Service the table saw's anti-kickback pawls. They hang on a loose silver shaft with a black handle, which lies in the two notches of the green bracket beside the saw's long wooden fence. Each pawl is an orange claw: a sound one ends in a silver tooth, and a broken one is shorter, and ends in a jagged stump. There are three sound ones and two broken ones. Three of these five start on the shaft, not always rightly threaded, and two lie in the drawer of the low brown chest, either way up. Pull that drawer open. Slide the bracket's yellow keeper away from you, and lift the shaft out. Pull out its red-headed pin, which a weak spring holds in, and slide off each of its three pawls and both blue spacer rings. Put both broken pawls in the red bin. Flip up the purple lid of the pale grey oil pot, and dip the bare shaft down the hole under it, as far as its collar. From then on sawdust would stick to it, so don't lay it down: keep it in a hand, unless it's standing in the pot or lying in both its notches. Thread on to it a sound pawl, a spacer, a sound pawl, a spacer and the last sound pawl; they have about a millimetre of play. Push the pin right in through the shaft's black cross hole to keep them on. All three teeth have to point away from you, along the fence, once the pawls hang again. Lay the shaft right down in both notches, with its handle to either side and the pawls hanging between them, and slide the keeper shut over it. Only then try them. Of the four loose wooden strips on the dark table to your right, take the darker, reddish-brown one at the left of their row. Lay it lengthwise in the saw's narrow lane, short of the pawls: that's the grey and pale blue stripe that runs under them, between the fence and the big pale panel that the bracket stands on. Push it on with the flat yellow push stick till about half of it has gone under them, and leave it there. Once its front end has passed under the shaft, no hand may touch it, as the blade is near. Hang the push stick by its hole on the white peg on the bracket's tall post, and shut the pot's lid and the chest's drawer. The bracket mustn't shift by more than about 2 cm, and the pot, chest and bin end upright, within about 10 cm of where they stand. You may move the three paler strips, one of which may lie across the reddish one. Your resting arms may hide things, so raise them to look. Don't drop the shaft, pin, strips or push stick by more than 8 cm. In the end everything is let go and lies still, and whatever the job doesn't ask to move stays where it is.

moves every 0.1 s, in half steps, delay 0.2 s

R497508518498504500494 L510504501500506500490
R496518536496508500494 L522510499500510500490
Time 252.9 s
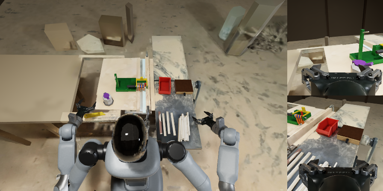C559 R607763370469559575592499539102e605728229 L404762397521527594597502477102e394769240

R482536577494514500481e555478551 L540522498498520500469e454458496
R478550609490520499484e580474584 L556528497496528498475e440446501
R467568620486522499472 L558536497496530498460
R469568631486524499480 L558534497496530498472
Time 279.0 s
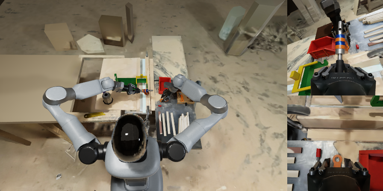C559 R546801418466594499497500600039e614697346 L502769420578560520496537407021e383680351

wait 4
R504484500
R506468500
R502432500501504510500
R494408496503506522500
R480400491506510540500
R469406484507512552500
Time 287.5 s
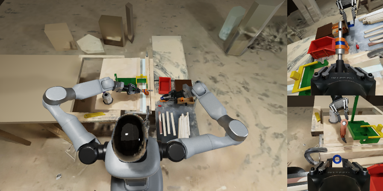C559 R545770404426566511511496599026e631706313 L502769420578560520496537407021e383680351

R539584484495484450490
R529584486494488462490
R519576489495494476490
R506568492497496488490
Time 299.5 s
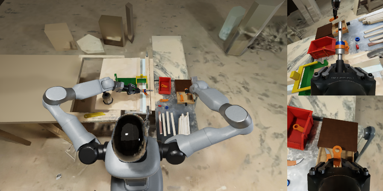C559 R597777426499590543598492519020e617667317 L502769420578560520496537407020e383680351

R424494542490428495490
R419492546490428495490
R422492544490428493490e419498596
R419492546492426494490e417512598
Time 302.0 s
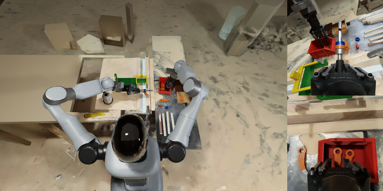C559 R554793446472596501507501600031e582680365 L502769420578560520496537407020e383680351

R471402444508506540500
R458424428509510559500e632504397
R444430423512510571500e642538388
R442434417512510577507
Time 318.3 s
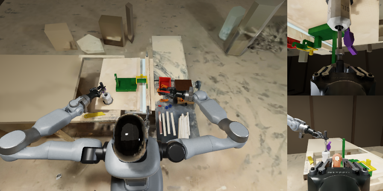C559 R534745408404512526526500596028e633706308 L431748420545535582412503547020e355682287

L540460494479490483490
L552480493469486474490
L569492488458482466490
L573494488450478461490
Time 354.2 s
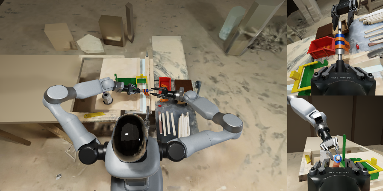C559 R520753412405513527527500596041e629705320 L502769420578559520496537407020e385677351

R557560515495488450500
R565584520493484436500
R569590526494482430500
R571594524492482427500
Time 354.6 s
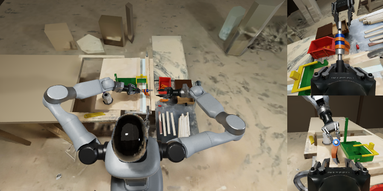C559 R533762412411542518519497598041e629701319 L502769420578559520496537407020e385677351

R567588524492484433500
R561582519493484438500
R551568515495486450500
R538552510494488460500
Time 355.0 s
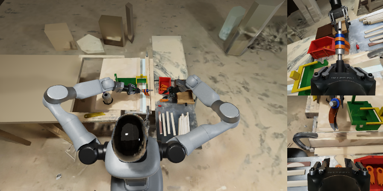C559 R547781416441581505504497600041e621692332 L502769420578559520496537407020e385677351

R530536508496494472500
R516524505497496482500e483500523
R512512503498498492500e496508508
hold
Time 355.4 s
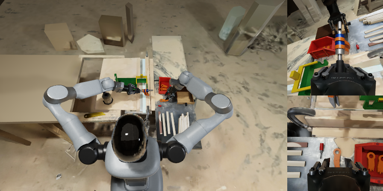C559 R554791418464593499497500600041e614687342 L502769420578559520496537407020e385677351

hold
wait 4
R484512499
R468522498
R456536496500502500500
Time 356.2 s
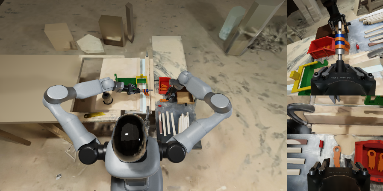C559 R554792418466594499496500600041e613688343 L502769420578559520496537407020e385677351

R456546494
R470542492
R484532493
R494514498498500500470
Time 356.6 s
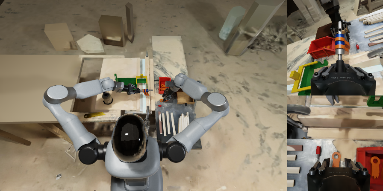C559 R548799418466594499497500600041e611690347 L502769420578559520496537407020e385677351

R496504500498500500470
R498500502500500500478
R498500500500500502484
R498500500500500502484
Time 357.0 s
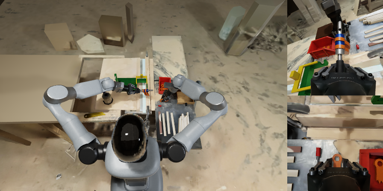C559 R547802418466594498497501600028e610691348 L502769420578559520496537407020e385677351

R500500500500500500484
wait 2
R500484500
R500466500
R492432498503504512490
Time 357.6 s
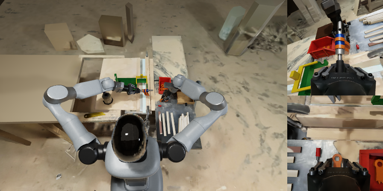C559 R546802418466594498497501600028e611691348 L502769420578559520496537407020e385677351

R484410493505506526490
R481402489506510544490
R473406487507514554490
R473406483507518564490
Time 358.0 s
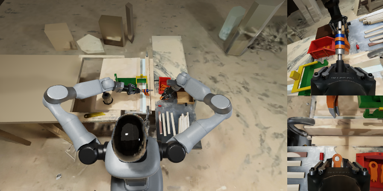C559 R544788417454589501500499600028e616690340 L502769420578559520496537407020e385677351

R467398480508518571490
R473402481508518569490
R471404478508516567490
R475418481507514556490
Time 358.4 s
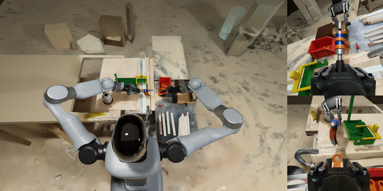C559 R538767414420558513513496599028e627699323 L502769420578559520496537407020e385677351

R481434483503512548490
R479450487502508536490
R478466491503506526490
R476478497501502514490
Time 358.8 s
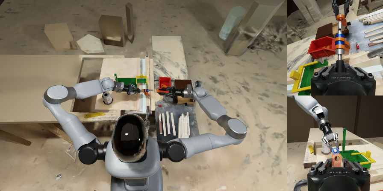C559 R534751411405522523523499597028e632706313 L502769420578559520496537407020e385677351

R476492501
R484494503
R492496500
hold
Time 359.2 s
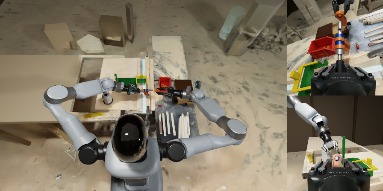C559 R530747411404514525525500597028e632707312 L502769420578559520496537407020e385677351

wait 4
R492504502
R486508503
R480512503
R478514503
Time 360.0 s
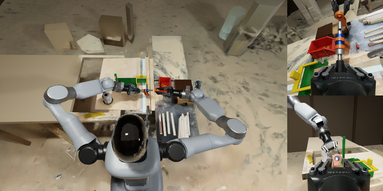C559 R529747411404514525525500597028e631706313 L502769420578559520496537407020e385677351

R474516505
R472518504
R464524506
R453528509
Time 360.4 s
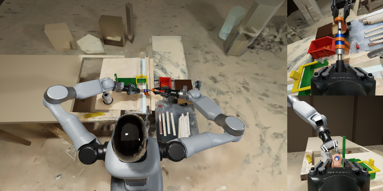C559 R524750412404514525525500597028e630706317 L502769420578559521497537407020e385677351

R462524506
R476516503
R490508499500498500514
R496506500500498500514
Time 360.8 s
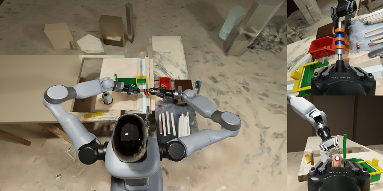C559 R517754414404514525525500597028e628706324 L502769420578559521497537407020e385677351

R500504500500498500512
R502504500
hold
hold
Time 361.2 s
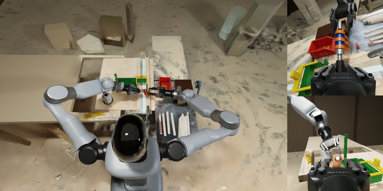C559 R516754414404514524524500597041e628706325 L502769420578559521497537407020e385677351

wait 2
R516494497
R532486492
R551484491500502494500
R561486489499500490500
R553512487497494474500
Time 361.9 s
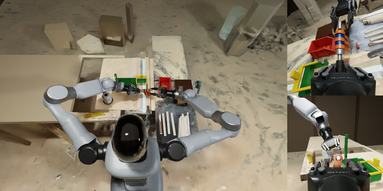C559 R520753413404515523523500597041e629706322 L502769420578559521497537407020e385677351

R547542491498492460500
R547564491497490446500
R553584487494486434500
R551584487494484430500
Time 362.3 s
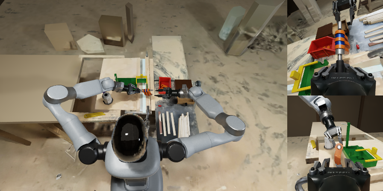C559 R530759409409537518518498598041e630703317 L502769420578559521497537407020e385677351

R551584487494484428500
R545578484494486434500
R539574482493486440500
R533562484495486452500e467472550
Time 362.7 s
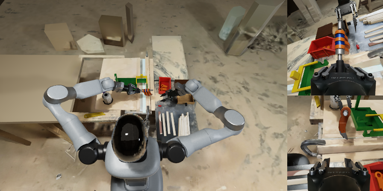C559 R540776407433574508508497600041e627696323 L502769420578559521497537407020e385677351

R525548487496488462500e470480544
R514532493497494476500
R508520492497496484500
R506512496498498492500
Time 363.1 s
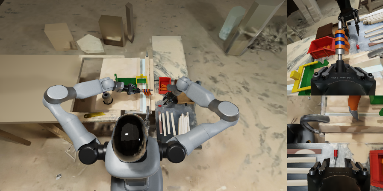C559 R548789405466594500498499600041e621689333 L502769420578559521497537407020e385677351

R500504498
hold
hold
hold
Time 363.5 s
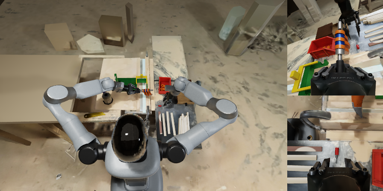C559 R548791404470596499497500600041e619688336 L502769420578559521497537407020e385677351

hold
R488512497500504500500
R476522499500508500500
R466536496498506500500
R466544498500504500500
R478540497
R488528495
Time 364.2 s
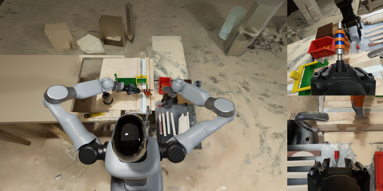C559 R544797404471596500502500600041e617689338 L502769420578559521497537407020e385677351

R494512500500500502460e490488507
R496502502500500502460e490482505
R504498504500502498469
R502498504500502500488
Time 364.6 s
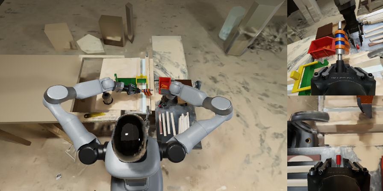C559 R542802403470596500502501600022e616690341 L502769420578559521497537407020e385677351

R500498504502500500488
R502498504502500500488
hold
hold
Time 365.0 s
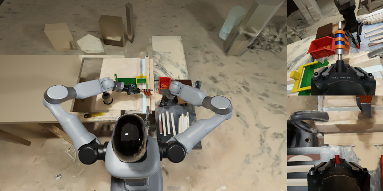C559 R542802403471596500502501600013e615689341 L502769420578559521497537407020e385677351

hold
R500480502
R498464502
R488424503505500512490
R476392505511498525490
R463368510518498541490
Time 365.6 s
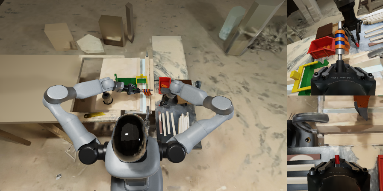C559 R542797403470595501502500600013e616688339 L502769420578559521497537407020e385677351

R452358507521496551490
R454356508521496555490
R452356507523496553490
R456364508521498551490
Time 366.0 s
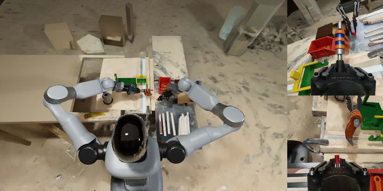C559 R534771405443581510501489599013e625690324 L502769420578559521497537407020e385677351

R458370508519498549490
R466394508518498541490
R470416506514498533490
R464452508509498523490
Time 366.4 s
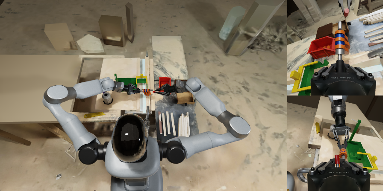C559 R525744406418554518505475597013e630697314 L502769420578559521497537407020e385677351

R457480512507498516490
R451512511504498508490
R449532513
R460530508
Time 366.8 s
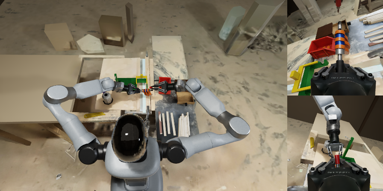C559 R518735408410539521509470595013e630698315 L502769420578559521497537407020e385677351

R474524505
R488510503
R496504502
hold
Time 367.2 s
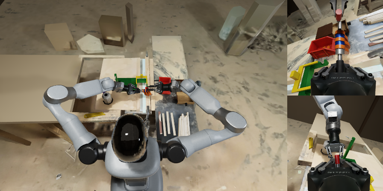C559 R511740410410539520508470595013e628696321 L502769420578559521497537407020e385677351

hold
R500504502496502502490
R498508504492504504490
R498512504490504505490
R498508502494502504490
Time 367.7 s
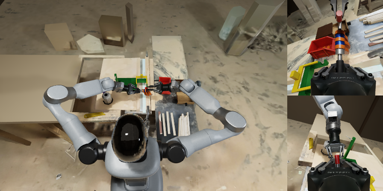C559 R510741410410538520509471595013e628696321 L502769420578559521497537407020e385677351

R502506502
R504506504
R506508504
R506508504
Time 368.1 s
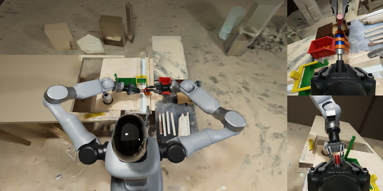C559 R510742410409537520511475596013e628697322 L502769420578559521497537407020e385677351

R506508502
R506510502
R506510502
R506508502
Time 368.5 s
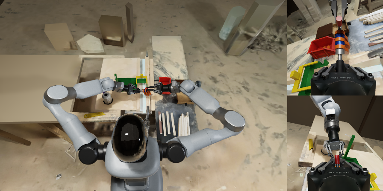C559 R511743411409537520511475596013e628697322 L502769420578559521497537407020e385677351

R506508502
R506508502
R508512502
R506510502
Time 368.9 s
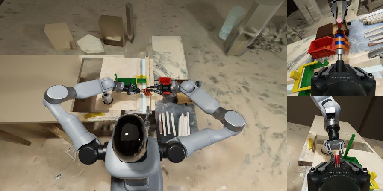C559 R512744411409537520511475596013e628697322 L502769420578559521497537407020e385677351

R506510502
R506510502
R508512502
R506510500
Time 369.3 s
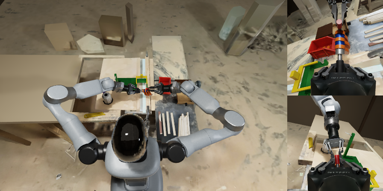C559 R513746412409537520511475596013e628698322 L502769420578559521497537407020e385677351

R504506500
hold
hold
hold
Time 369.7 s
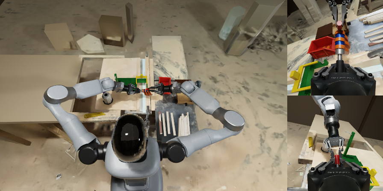C559 R513747412409537520511475596013e628698323 L502769420578559521497537407020e385677351

R502502500498500500517
R502502500498500500517
R500502500500502500515
R500500500500500500505
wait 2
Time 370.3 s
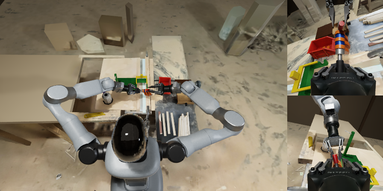C559 R514747412409537520511475596028e628698322 L502769420578559520496537407020e385677351

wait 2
R500496500
R516484495
R533470490
R553464489500506498500 L500500502
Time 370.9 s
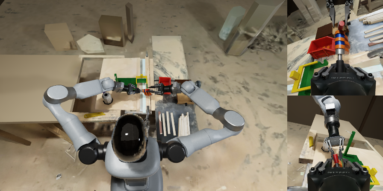C559 R514747411409538519510476596028e628698321 L502769420578559520496537407020e385677351

R565466485498508498500 L498500504498500502490
R579494486492514494500 L485502517493494516490
R591522493489522489500 L472502531489488527490
R607546492483530485494 L459496550484482541490
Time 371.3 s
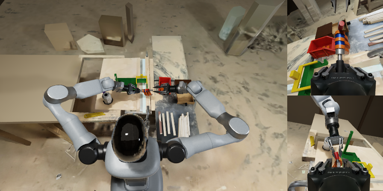C559 R526743409411540522514478597028e631701312 L501770420576562520496535406020e387676352

R621556491479536483494 L447500561479478553490
R625558491479538483490 L452498566481480549490
R625558491479536483493 L456504564486482539490
R623558491479536485490 L467528560491488526490
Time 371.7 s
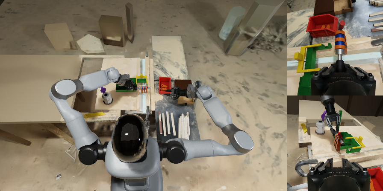C559 R549753407423554534533488593023e634709297 L493771428551584517499521402020e400667355

R626556495479538483493 L479546555495492516490
R628556495479538483492 L484544539497494510490
R628556495479536483495 L491528524e505530520
R624560495479536483495 L495512514e491522510
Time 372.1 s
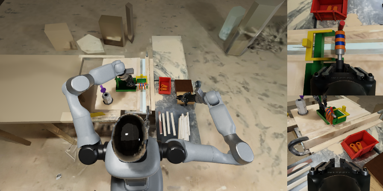C559 R572765405439568541553496585013e634716286 L489776437535592514503515401020e414666361

R618560494481534485500 L498506504
R592570499485526487493
R570582506489520489500
R536582504492510496500
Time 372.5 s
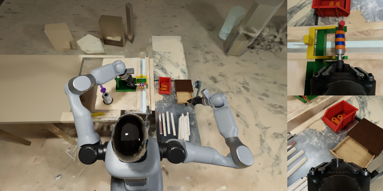C559 R596778404459581542572500569004e634719282 L488780440534593515503514401020e415670363

R518576505496504498500
R508554504
R502536502
R502514502
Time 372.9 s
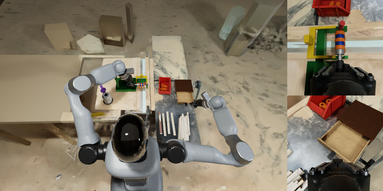C559 R606794406467584542578500562000e634716285 L487780441533593515504514401020e414670363

R502506498
hold
hold
R501500518 L500502496490500499490
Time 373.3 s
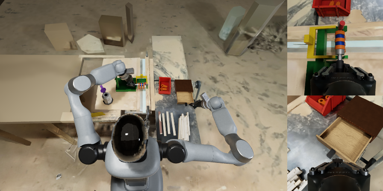C559 R606797406467585541578500562000e634715287 L487780441533593515504514401020e415671364

R500500534 L502506492480500499490
R501500558 L506506498476500499490
R504502572 L506506500476500499490
R506502578 L502512508486498499490
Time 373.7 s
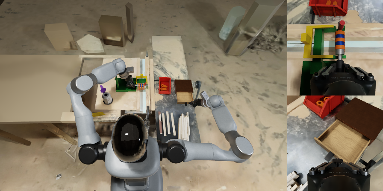C559 R605797411466585541578501562000e634712292 L488781438534594505503504400020e417673365

R508504577 L500520508e497532514
R506504570 L502522502e487526509
R506502566 L506518498
R507500548 L504508500
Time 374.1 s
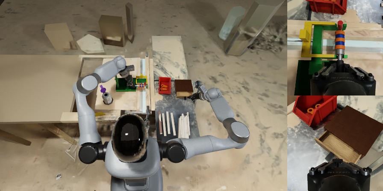C559 R605797426466585541578501563000e632704309 L488784439533594497504495400020e421679369

R506498532
R503498516 L502502500500500498517
R500498508 L502502500500500498517
R500496504 L500502500500500500514
